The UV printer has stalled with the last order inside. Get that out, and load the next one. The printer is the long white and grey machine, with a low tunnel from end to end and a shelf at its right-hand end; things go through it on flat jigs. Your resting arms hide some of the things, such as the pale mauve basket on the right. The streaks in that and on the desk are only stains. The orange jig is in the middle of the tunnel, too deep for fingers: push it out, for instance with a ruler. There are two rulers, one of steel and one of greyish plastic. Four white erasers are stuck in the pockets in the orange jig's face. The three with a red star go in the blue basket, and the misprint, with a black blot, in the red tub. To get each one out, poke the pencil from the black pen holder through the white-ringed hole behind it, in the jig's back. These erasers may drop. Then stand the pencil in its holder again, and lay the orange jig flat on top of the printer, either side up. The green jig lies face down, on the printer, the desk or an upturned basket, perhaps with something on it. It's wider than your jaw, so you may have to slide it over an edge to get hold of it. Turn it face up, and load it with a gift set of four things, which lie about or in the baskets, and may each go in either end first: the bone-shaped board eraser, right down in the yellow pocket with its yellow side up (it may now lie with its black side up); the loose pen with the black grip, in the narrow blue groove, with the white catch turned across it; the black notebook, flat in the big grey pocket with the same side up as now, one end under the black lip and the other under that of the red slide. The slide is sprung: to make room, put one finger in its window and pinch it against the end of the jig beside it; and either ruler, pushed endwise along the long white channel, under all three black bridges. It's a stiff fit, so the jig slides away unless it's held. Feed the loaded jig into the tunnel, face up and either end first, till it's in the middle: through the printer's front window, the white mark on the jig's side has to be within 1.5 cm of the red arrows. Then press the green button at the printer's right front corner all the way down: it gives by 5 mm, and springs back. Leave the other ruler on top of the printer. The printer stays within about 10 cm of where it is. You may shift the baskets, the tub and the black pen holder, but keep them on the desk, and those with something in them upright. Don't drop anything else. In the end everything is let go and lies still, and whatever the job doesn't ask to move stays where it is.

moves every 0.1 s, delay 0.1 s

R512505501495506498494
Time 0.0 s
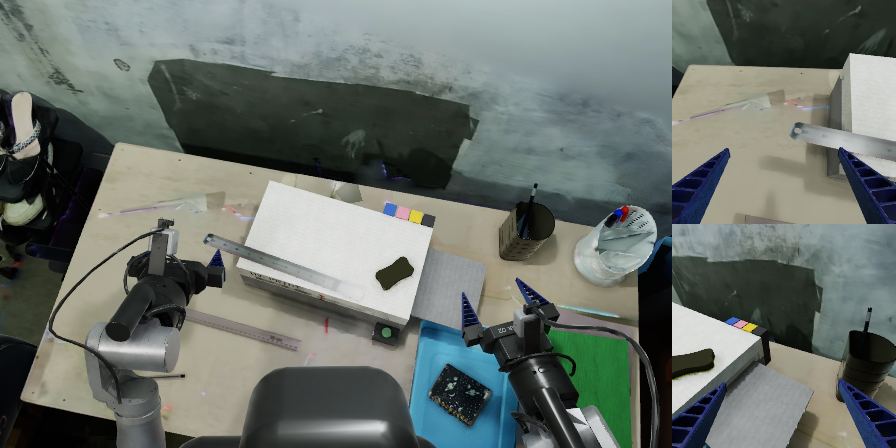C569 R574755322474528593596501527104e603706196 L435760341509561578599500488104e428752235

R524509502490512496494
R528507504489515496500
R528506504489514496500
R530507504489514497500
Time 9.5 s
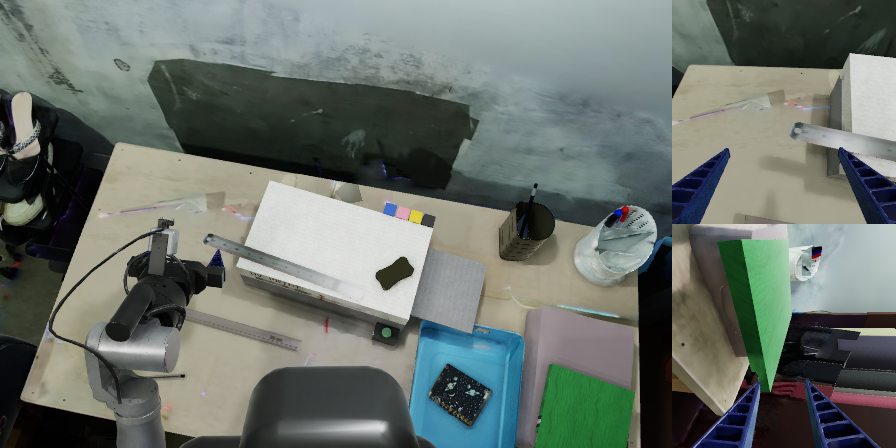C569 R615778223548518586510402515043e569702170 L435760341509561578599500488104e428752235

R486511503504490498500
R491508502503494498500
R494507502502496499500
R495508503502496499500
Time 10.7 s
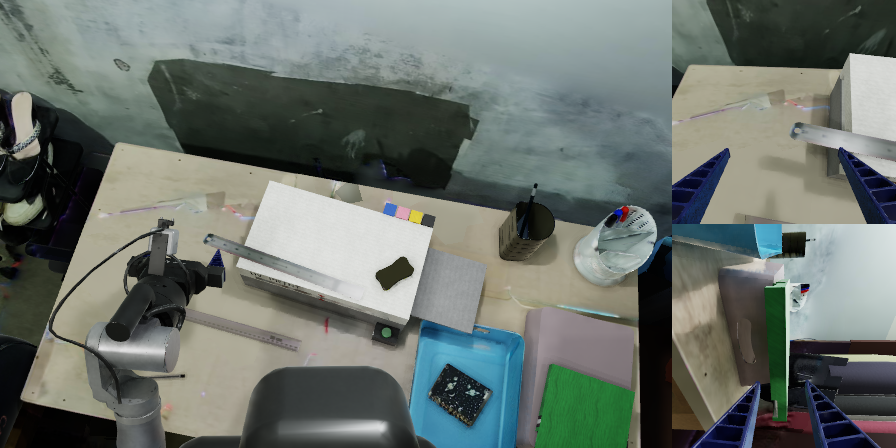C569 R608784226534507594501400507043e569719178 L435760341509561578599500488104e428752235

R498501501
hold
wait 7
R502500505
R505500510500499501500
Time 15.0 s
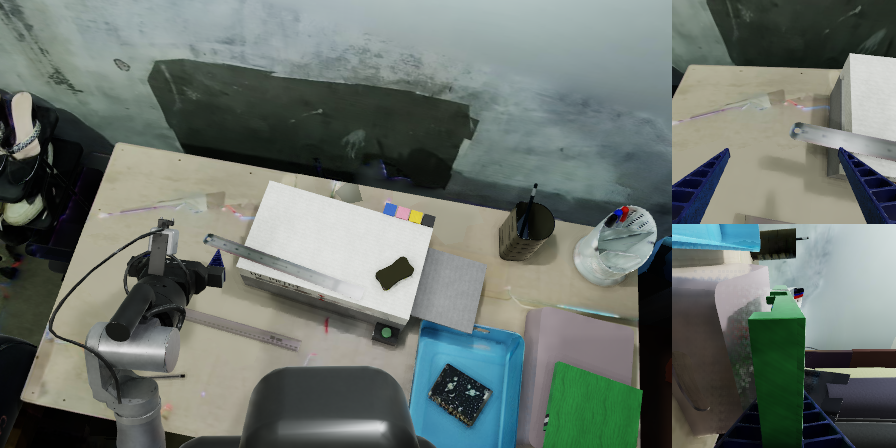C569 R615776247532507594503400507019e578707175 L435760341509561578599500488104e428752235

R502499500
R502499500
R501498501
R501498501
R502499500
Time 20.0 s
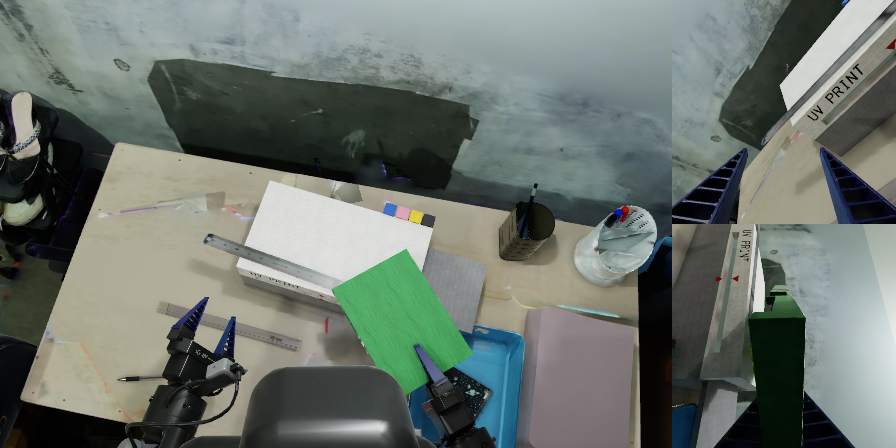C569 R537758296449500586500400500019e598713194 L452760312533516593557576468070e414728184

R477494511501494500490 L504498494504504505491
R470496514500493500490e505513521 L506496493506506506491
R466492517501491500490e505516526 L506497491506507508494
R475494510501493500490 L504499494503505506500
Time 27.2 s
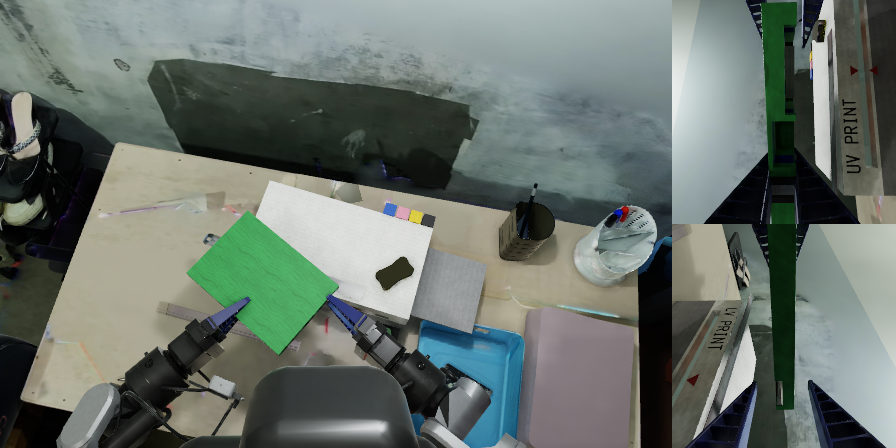C569 R499753314422500563499400499049e598731223 L465752314577500564500600500018e395730206

R501501501503496490500 L470495501500498500490
R502499502505496489500 L461496502500496501490
R501498501503498493500 L477498500
R500499501503497493500 L477495501500496500490
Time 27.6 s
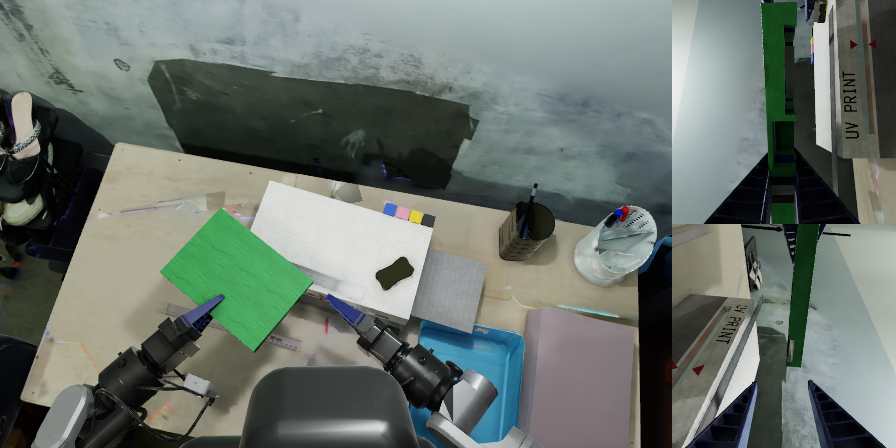C569 R500754314420508560488401497049e601729225 L454751315575500566500600500018e393727204

R500500501504495490500 L471489501500495500490
R501500502505494488500 L465487501500493501490
R500498501503497493500 L480491500500496500490
R500499501503497494500 L480491500500496500490
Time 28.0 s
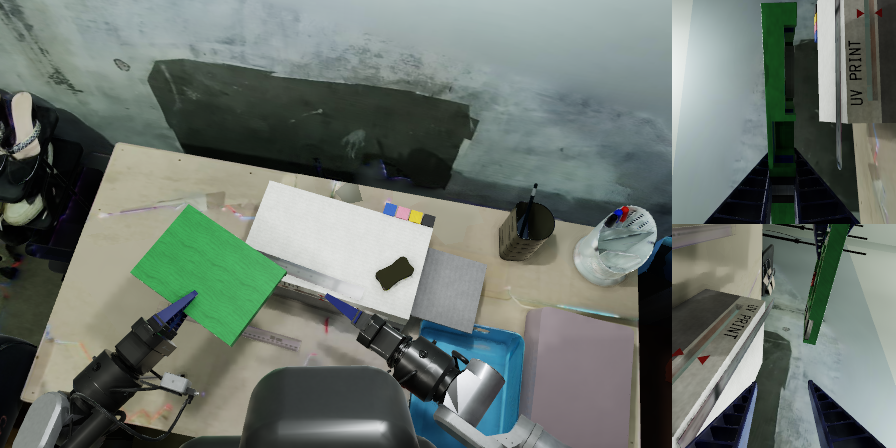C569 R500754315419516556475403492049e604725229 L443747315570500572500600500018e392724201

R500500501504495491500 L472487501500494500490
R500500502505494488500 L465485501500493501490
R499499500503496493500 L480491501500496500490
R499499500504495492500 L494497500486499482490
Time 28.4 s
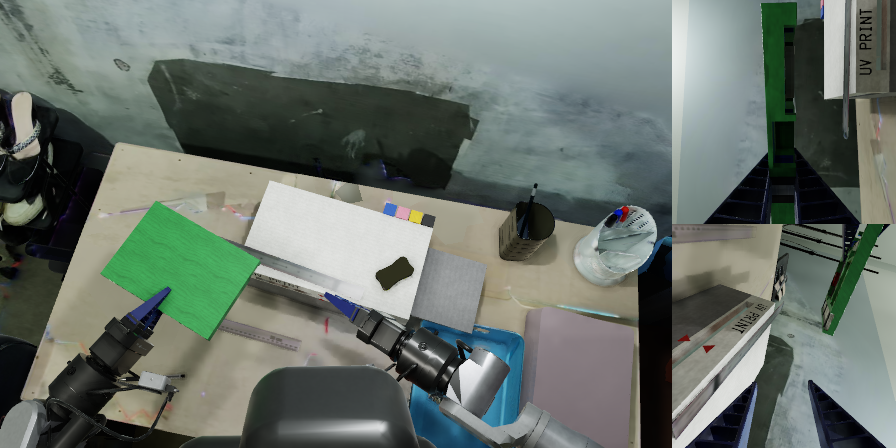C569 R500754316418524552464408486049e607721235 L432743316564500577500600500018e391720198

R499502501506492486500 L500499500472500464490
R498500503507490484500 L501501500468501460490
R497500503507490484500 L502501499468501460490
R496500503507489484500 L501501499468501460490
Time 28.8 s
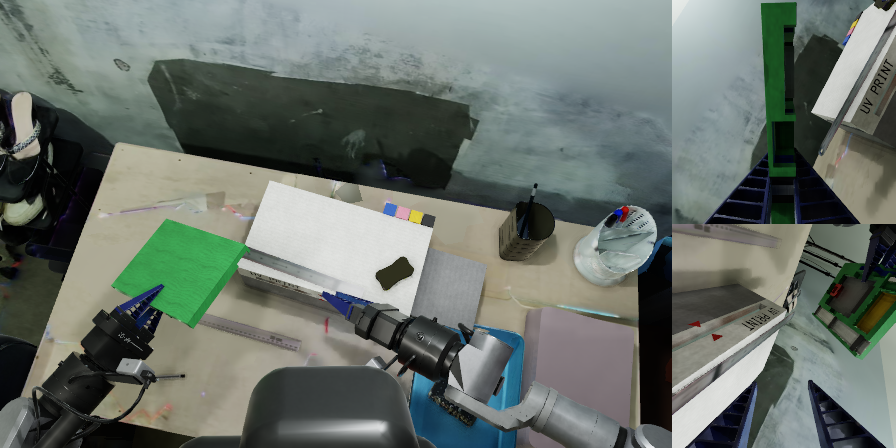C569 R500755317419537545449417476049e610714244 L431742316563500577546581463018e385713200

R496500502507489485500 L502501499468501459490
R496500504508489485500e498478530 L501501499468501459490
R495501503507489485500 L500502499468500460490
R494500505507489485500 L500502500468500460490
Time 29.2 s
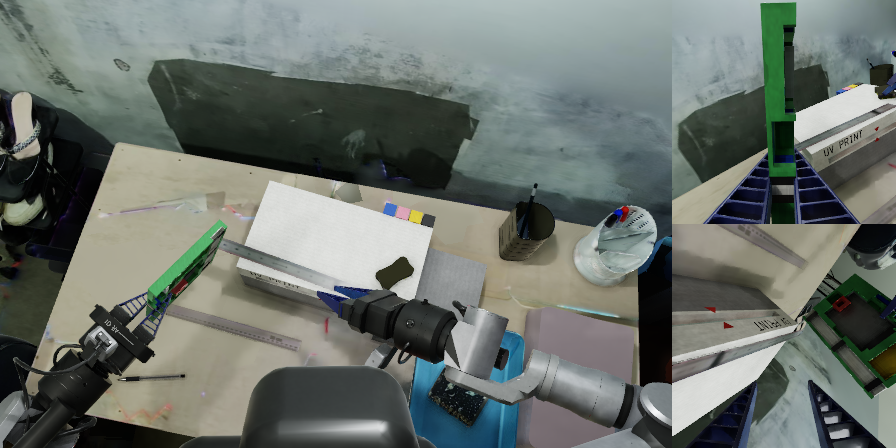C569 R498755318422551537437433460049e611705258 L431742316564499577576515437018e378703206

R494501506507489485500 L501501500468501460490
R493501506507489485507 L501501500469501460490
R493501506507489485507 L500501500469501460490
R491500506506489485500 L500502500468501460490
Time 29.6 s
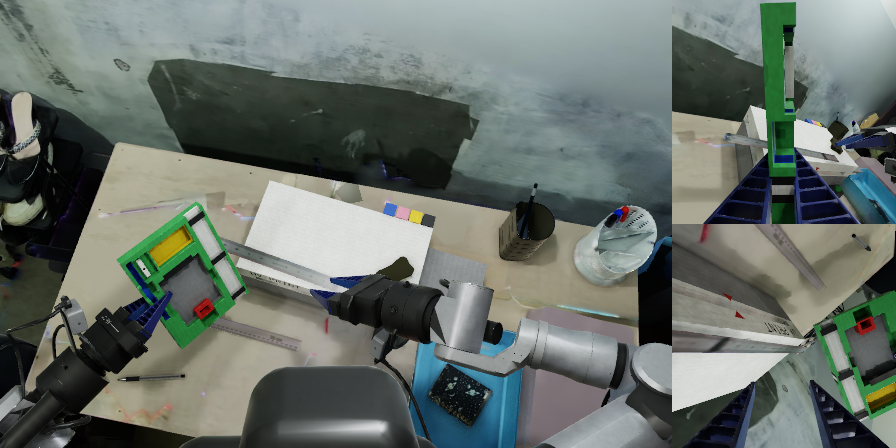C569 R496756321431566529432455442055e606696272 L432742316564499577557433452018e373695215

R491500507506489485500 L500501501468500460490
R490499508506488485500 L500501500468500460490
R491500507505488485500 L500501500469501460490
R492500508504488485500 L500501500482501477490
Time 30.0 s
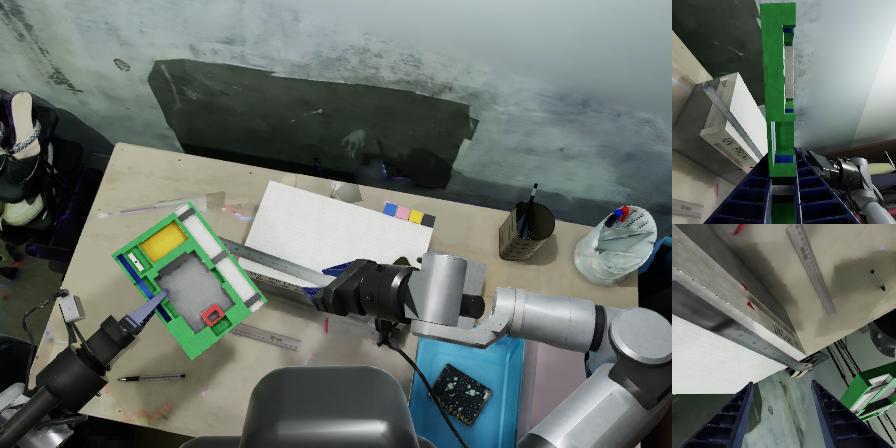C569 R492756324443579524435474429055e597691283 L432742316564500577504400496018e372692222

R494500508504488485500 L500501500496500495490
R495499508503488485500e472492520 L499500501
R496500507502489485500
R497498508500490485500
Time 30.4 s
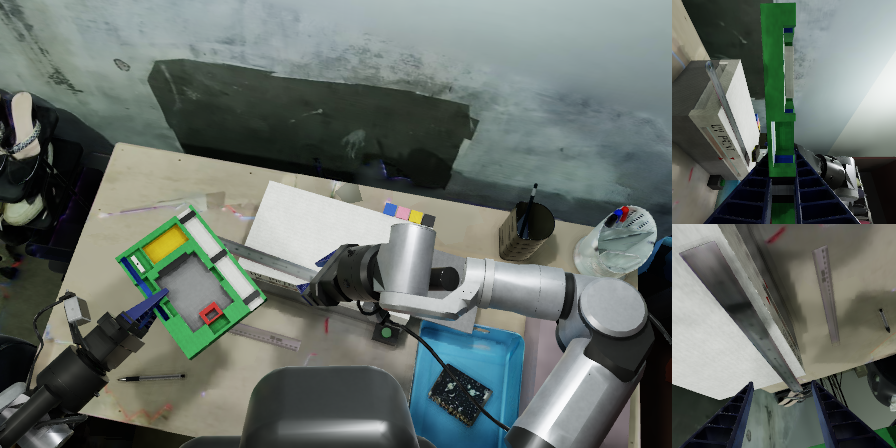C569 R491757326456588518443488418055e587687291 L432742316564500577500400499018e371692223

R499499508499490484500
R502499508498491483500
R504499507497491483500
R505499507497492483500
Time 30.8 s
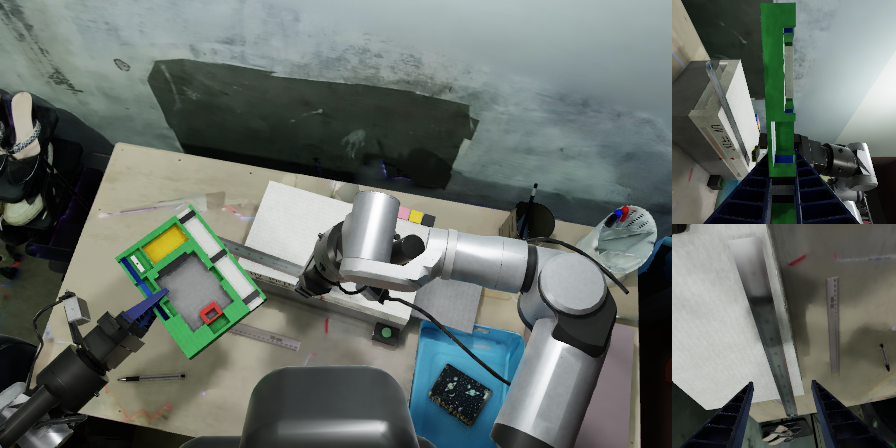C569 R491756328477597509455498411055e574683298 L432742316564500577500400499018e371692223

R506499507496493483500
R504503505497495489500
R502507504498498495500e485487501
R503509501498499497500e491486500
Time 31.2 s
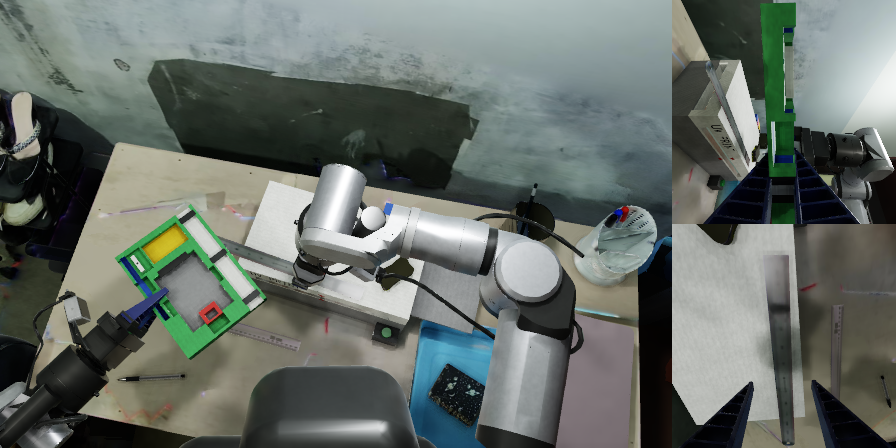C569 R492757329494600502463500407055e561679302 L432742316564500577500400499018e371692223

R503506503500499497500
R502507501500499497500
R502507501499498497500
R502507502499498497500
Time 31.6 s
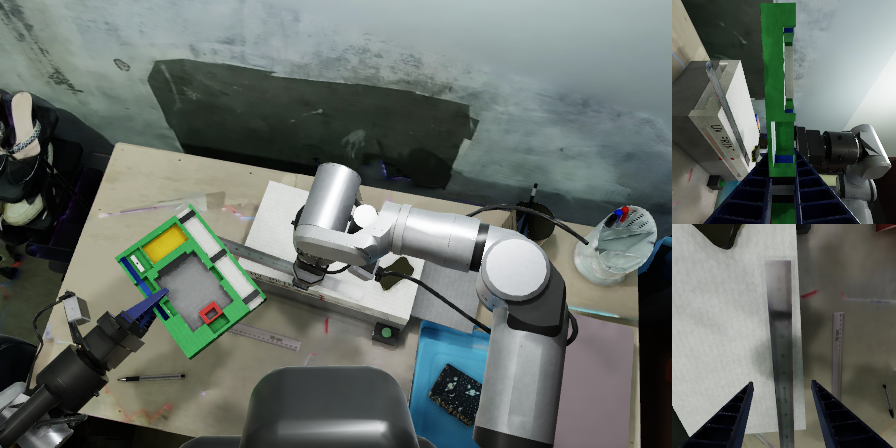C569 R493760330498600501464500407055e557676302 L432742316564500577500400500018e371692223

R501504501e494492500
R501502499e497491499
R502500502
R502501501
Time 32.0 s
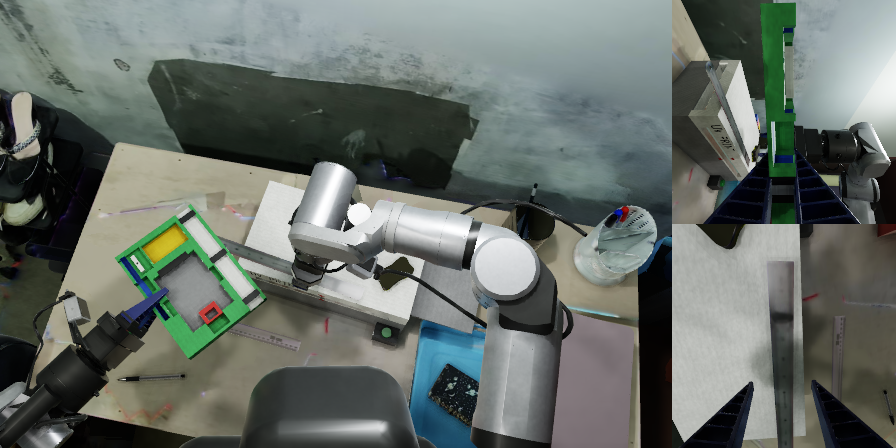C569 R493761330500600500465500406055e555675302 L432742316564500577500400500018e371692223

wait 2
R502515500500500500495
R504528499500500499495
R504531497499500499492
R501526498500500500492
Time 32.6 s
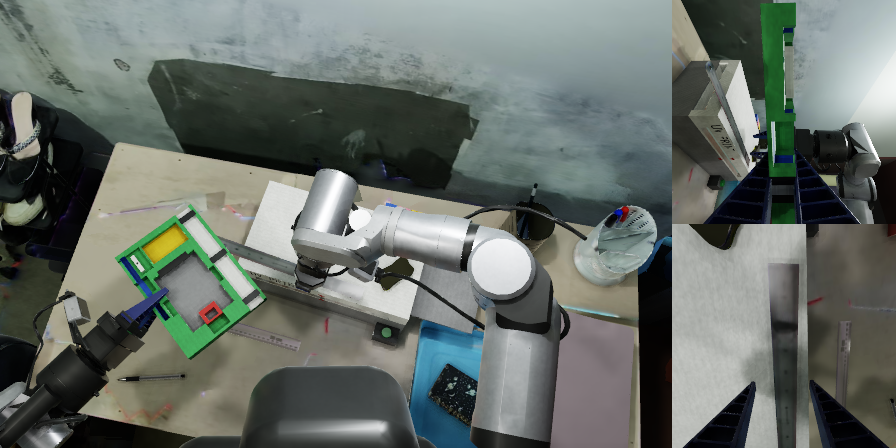C569 R494769330500600500466500406049e555678302 L432742316564500577500400500018e371692223

R501515499500500500492
R501507498500500499492
R500504499500500500494e497497500
R501504500500500500492
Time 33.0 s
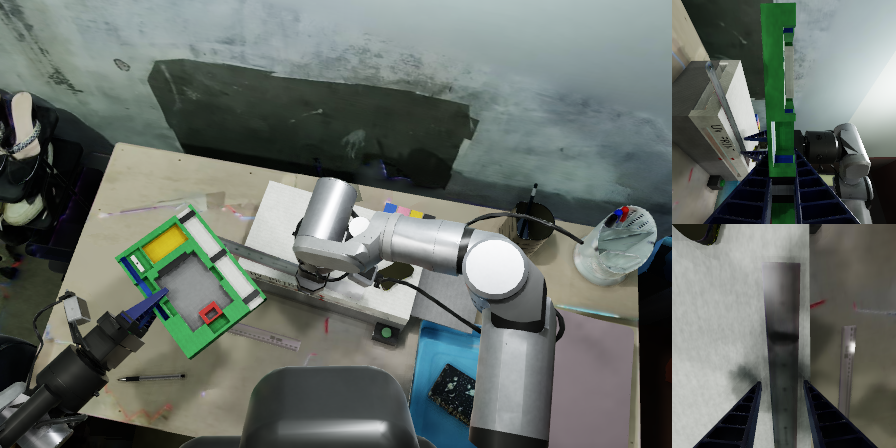C569 R494772329500600500465500406039e555680303 L432742316564500577500400500018e371692223

R502504500500500499492
R503504499500500499492
R503504499500500499492
R503504500500500499492
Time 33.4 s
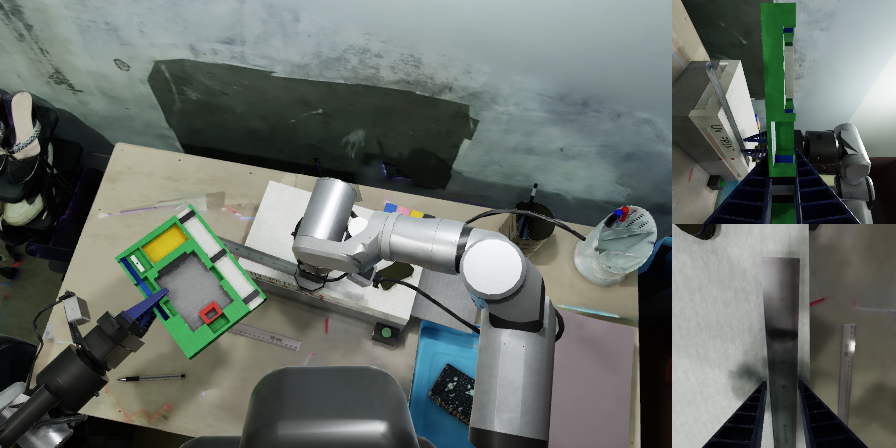C569 R493772329499600500466500406030e554679303 L432742316564500577500400500018e371692223

R503504500500501499492
R503504500500501499492
R503504500500500499495
R503504500500500499495
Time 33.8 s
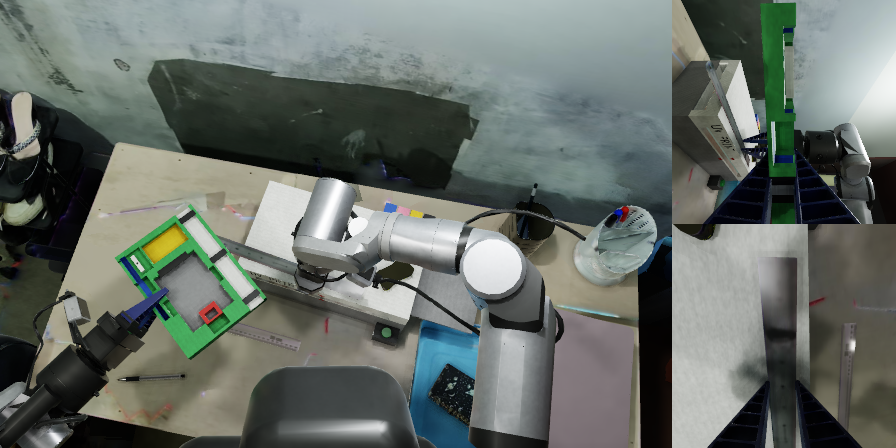C569 R493772330499600500465500406025e554679303 L432742316564500577500400500018e371692223

R503487500500500499506
R503469499
R500474501
R498491501
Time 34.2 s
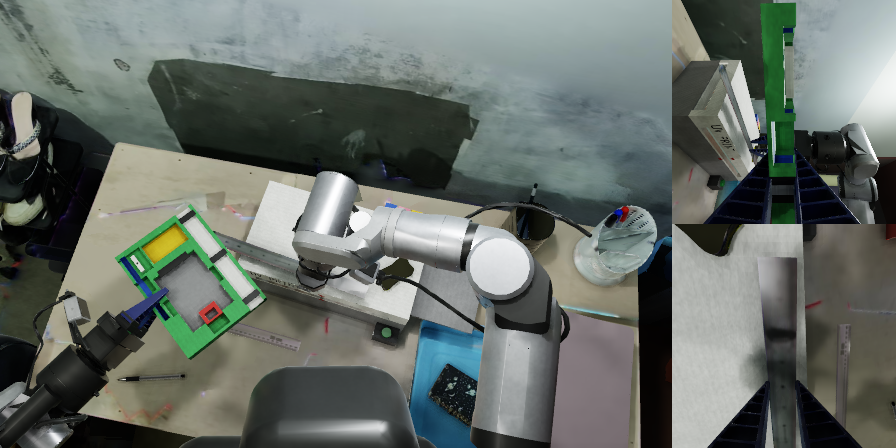C569 R494766329501600500465500406025e555676302 L432742316564500577500400500018e371692223

hold
hold
R513498491499502499500
R526495484499504499500
R529494483499505499500
